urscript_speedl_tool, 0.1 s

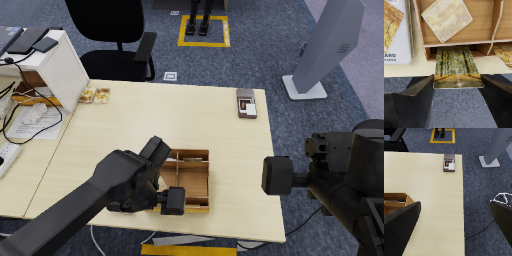R 213 392 195, 2 65 76, 100 -1 -2, 86. L -105 604 161, 8 100 -1, 99 -8 -8, 51. Camera 696, 0 82 57, 100 0 0

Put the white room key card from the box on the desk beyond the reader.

speedl(in_tool([0.000, 0.000, 0.000, 0.00, 0.00, 0.00]), a=5) # right
rq_move(1) # right
speedl(in_tool([-0.029, 0.002, -0.061, 0.00, 0.00, 0.00]), a=5) # left
rq_move(125) # left
